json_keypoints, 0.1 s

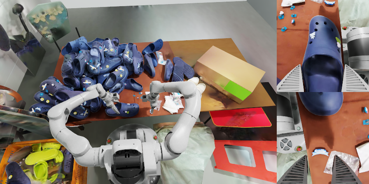R 473 -204 61, 0 0 -100, 99 -13 0, 69. L 499 105 76, -2 -38 -93, -100 -2 3, 105. Camera -146 -40 1298, 55 -4 -84, -7 -100 -1
{"right": {"points": [473.1, -204.2, 181.0, 428.7, -198.5, 61.2, 516.5, -210.0, 60.9]}, "left": {"points": [501.3, 150.6, 186.7, 436.2, 104.4, 77.4, 561.5, 106.6, 73.7]}}

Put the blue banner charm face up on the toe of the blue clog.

{"right": {"points": [472.2, -203.8, 174.9, 427.0, -197.3, 55.0, 516.6, -209.3, 54.7]}, "left": {"points": [501.2, 150.5, 186.5, 439.6, 104.3, 77.0, 558.0, 106.5, 73.6]}}
